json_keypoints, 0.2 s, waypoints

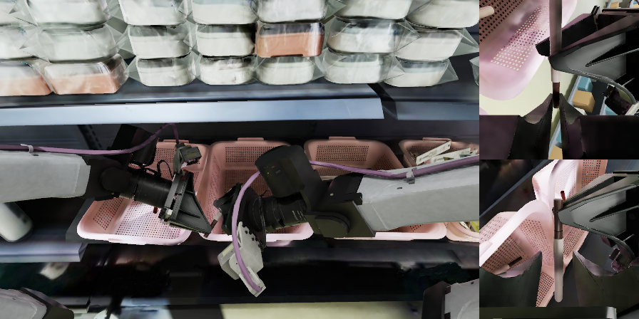R 214 39 125, 17 81 -56, 13 54 83, 38. L 180 73 123, -4 -89 -45, -41 -40 82, 8. Camera -94 5 532, 76 0 -65, -1 -100 -1
{"right": {"points": [193.4, -58.2, 191.9, 210.4, 23.7, 101.1, 217.9, 54.9, 148.9]}, "left": {"points": [184.8, 180.2, 177.3, 174.9, 67.6, 134.7, 186.1, 78.7, 111.9]}}

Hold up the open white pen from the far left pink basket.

{"right": {"points": [195.3, -58.4, 192.2, 213.3, 24.4, 102.4, 220.5, 55.4, 151.4]}, "left": {"points": [184.6, 180.1, 177.5, 176.7, 69.3, 131.0, 185.0, 77.4, 114.7]}}
